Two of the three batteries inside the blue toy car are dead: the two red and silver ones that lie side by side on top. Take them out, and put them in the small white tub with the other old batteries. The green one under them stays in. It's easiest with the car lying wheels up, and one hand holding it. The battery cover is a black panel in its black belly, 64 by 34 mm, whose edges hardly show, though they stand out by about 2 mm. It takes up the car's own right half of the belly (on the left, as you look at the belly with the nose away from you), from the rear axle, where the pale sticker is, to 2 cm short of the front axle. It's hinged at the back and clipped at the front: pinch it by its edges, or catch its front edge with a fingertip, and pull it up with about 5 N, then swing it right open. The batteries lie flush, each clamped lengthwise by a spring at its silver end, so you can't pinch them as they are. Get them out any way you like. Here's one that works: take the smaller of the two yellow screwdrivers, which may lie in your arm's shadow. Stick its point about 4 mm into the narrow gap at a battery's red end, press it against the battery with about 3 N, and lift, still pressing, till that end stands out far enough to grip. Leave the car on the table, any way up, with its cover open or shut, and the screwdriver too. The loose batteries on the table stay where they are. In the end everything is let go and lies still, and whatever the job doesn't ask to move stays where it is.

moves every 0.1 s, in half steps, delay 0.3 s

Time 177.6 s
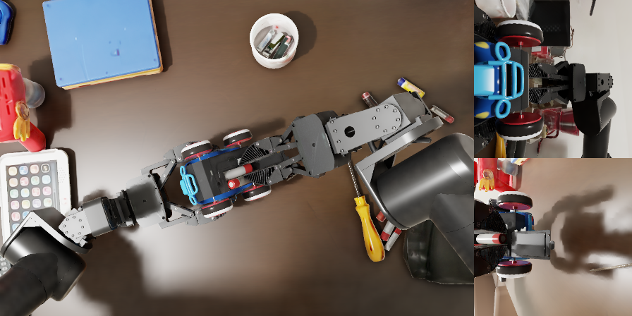C586 R489684246423558474532500405013e584636190 L483687245594504533533500406076e398627181

hold
R508492502
R514484505
R529468513
R539452520502498498490
R534460546517490483490e510486539
R521470569527482471490e500480576
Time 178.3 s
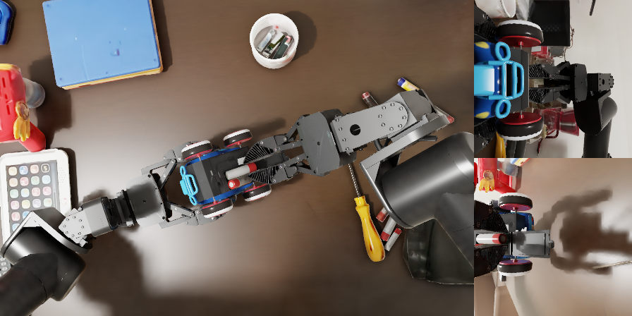C586 R494681247423558473532499405013e585635193 L483687245594503533533500406076e398627181

R506474584536474462490
R504482592540470454490
R499486594542468454490
R498488592540468454490e474440615
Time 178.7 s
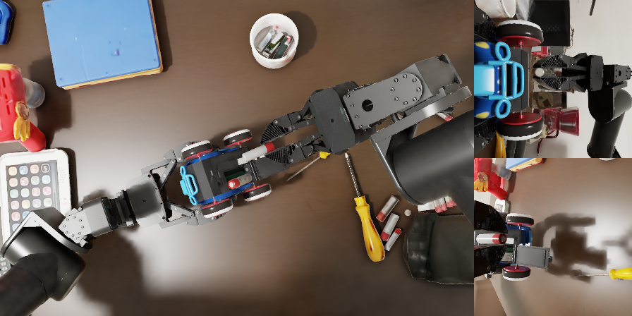C586 R499677258439575476542506410013e586631203 L483687245594503533533500406076e398627181

R500494592540468452490e473428611
R505498596542468450490
R505502594540468452490
R500504590538468452490
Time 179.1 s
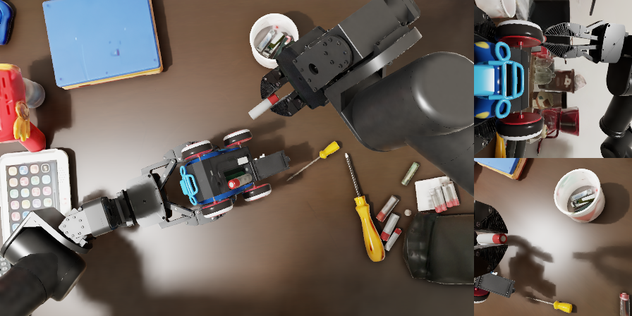C586 R501676277472596492563512423013e580622223 L483687245594503533533500406076e398627181

R504510590538470452490
R502514586536472454490
R501540554523482471490e454470530
R499562524511490487490e467486514
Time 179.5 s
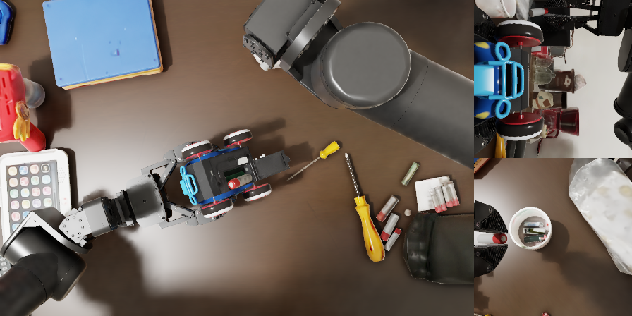C586 R503678299509597521582504444013e570611237 L483687245594503533533500406076e398627181

R508544508504496492490
R500516500
R494500500
R494500500
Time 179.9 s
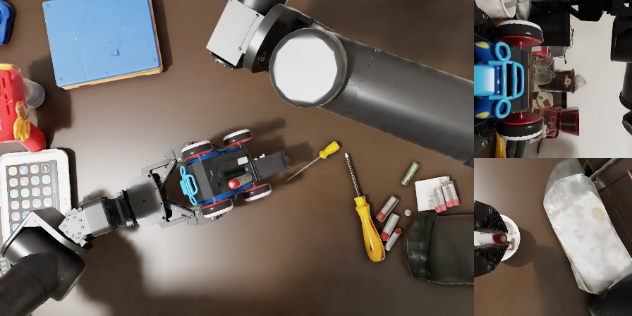C586 R503687304517594529586500449013e563608241 L483687245594503533533500406076e398627181

R496500500
R496498498
hold
hold
hold
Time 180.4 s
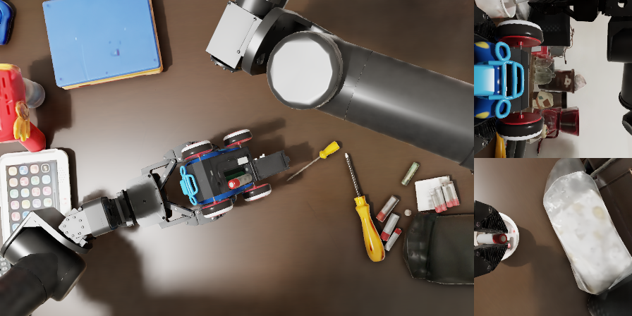C586 R503687304517594529586500449013e563608241 L483687245594503533533500406076e398627181

hold
R498522502
R496542502
R498552498
R500552494
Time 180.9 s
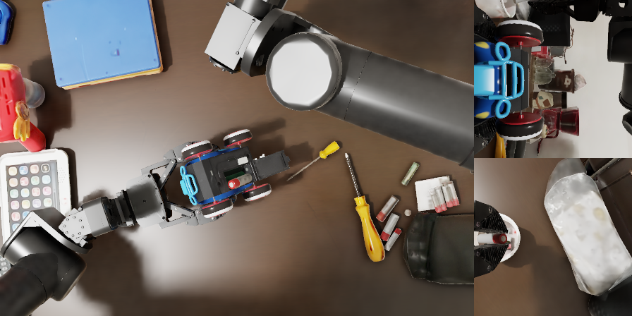C586 R502689305517594530586501449013e562609240 L483687245594503533533500406076e398627181

R502544496
R500536496e486500501
R500520496498498498514e490496504
R500504500500498498511
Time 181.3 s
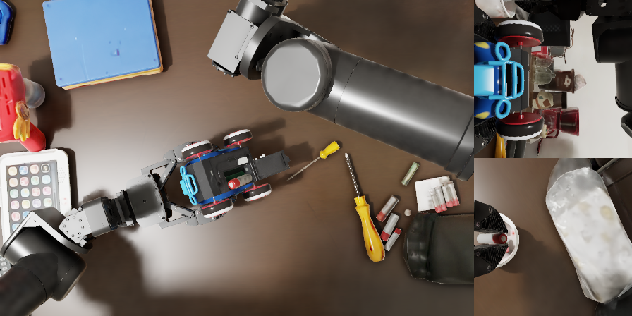C586 R502698305517594530586501449013e559610240 L483687245594503533533500406076e398627181

R500498502500500500509
hold
hold
hold
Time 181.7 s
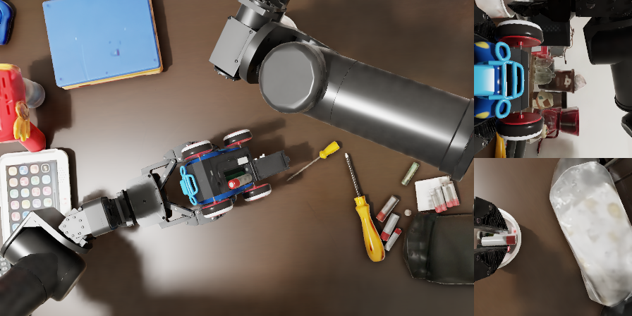C586 R502699304517594529586500450022e558610240 L483687245594503533533500406076e398627181

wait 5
R498454498
R498408498
R491398470489512517500
R487418433478522533500
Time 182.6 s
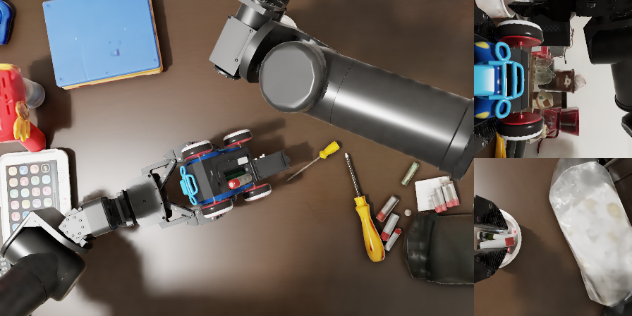C586 R502694303518594528586498450023e561609240 L483687245594503533533500406076e398627181

R487440399468530542500
R482452381462536548500e582518466
R482462375459538552500e582524454
R484466377459536552500
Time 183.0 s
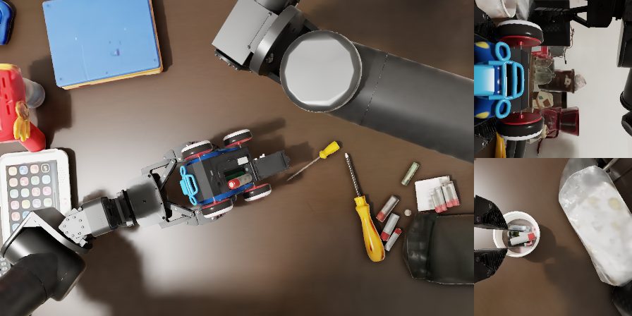C586 R499678288498600509575507435023e573609237 L483687245594503533533500406076e398627181

R484482375458538550500
R484492375460538550500
R484500375460536548500
R488504379460536546500
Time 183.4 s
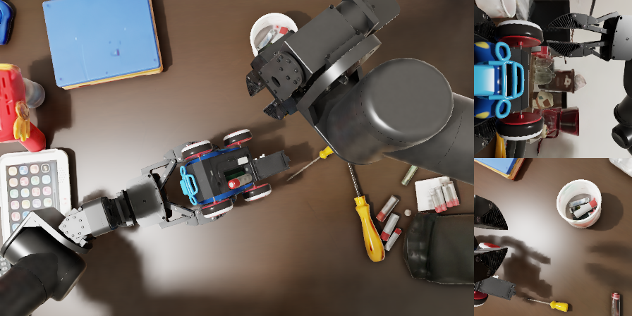C586 R495673266466593487555509417023e586615226 L483687245594503533533500406076e398627181

R478520415475524529500e504560386
R471538447490510510500e468556420
R469522472496502506500
R491510488
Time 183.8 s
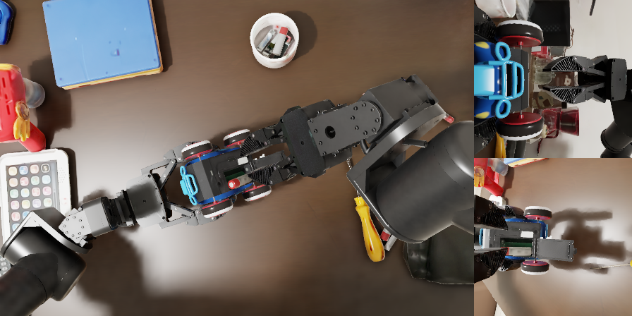C586 R491675244437574478533501406023e594625206 L483687245594503533533500406076e398627181

hold
hold
hold
R494510496
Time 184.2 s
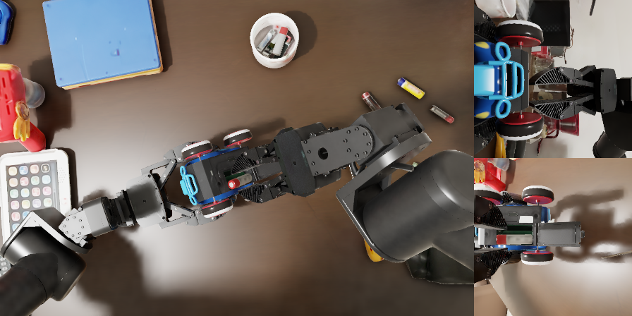C586 R488676242435573477533500406023e591630200 L483687245594503533533500406076e398627181

R488516493
R484518491
R486516493e475520481
R492510496500500500477e479516481
R494504496498502500477
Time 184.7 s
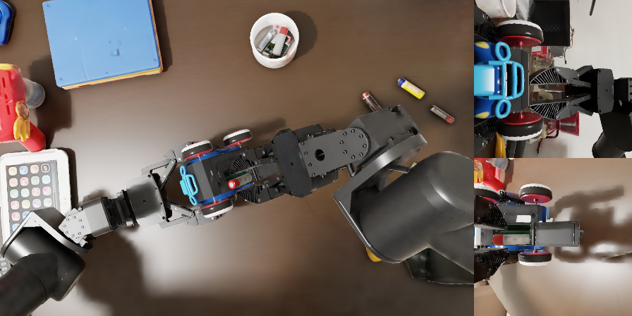C586 R486678241435573478532500405023e590631199 L483687245594503533533500406076e398627181

R500502500500502500484
R500500500500500500487
R500500500500500500487
R500500500500500500487
